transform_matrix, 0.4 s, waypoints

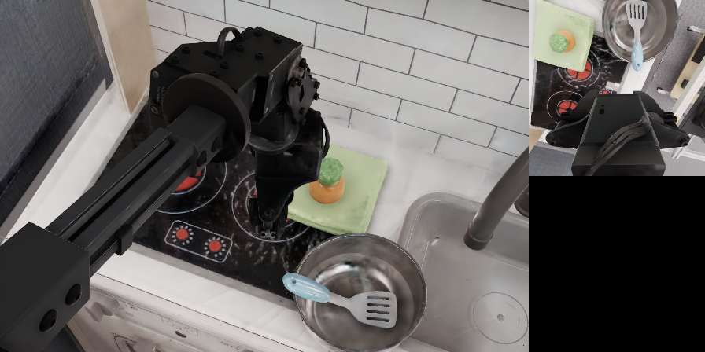R 261 -16 146, -1 1 -100, -94 -35 0, 39. Camera 6 -123 602, 50 22 -84, 40 -92 0
matrix: 0.353 -0.936 -0.009 0.261 -0.936 -0.353 0.014 -0.016 -0.016 0.003 -1.000 0.146; gripper: 0.039

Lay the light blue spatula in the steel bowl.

done
